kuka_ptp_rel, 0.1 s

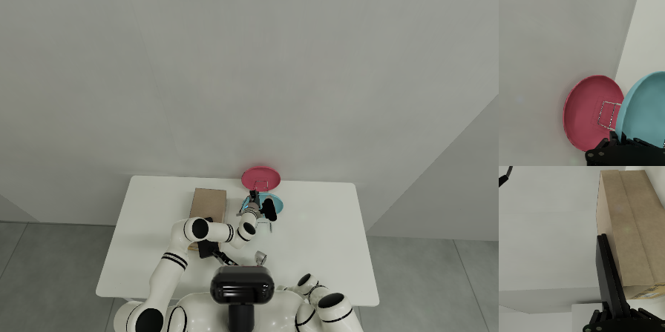R joints 32 129 -18 35 -95 -69 74, 303 120 115, 59 81 0, 0 0 -100, 20. L joints -101 -110 0 -60 -33 48 127, 532 -73 185, 80 -19 -57, -60 -27 -75, 4. Camera -83 -3 1300, 57 -3 -82, -2 -100 2

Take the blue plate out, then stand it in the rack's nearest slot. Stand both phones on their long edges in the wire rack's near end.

R: GRIP(0.0)
L: PTP_REL {A1 0.09, A2 0.10, A3 -0.01, A4 -0.08, A5 -0.12, A6 -0.18, A7 0.01}
L: GRIP(0.0)
